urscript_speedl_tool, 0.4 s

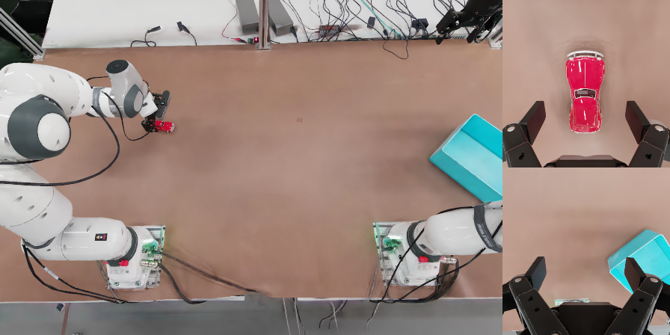R 609 624 634, 4 100 -5, 100 -4 1, 87. L -436 982 574, 1 100 0, -18 0 -98, 88. Camera 1030, -2 94 34, 100 3 0

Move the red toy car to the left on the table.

speedl(in_tool([0.000, 0.000, 0.000, 0.00, 0.00, 0.00]), a=5) # right
rq_move(2) # right
speedl(in_tool([0.000, 0.001, 0.036, 0.00, 0.00, 0.00]), a=5) # left
rq_move(0) # left
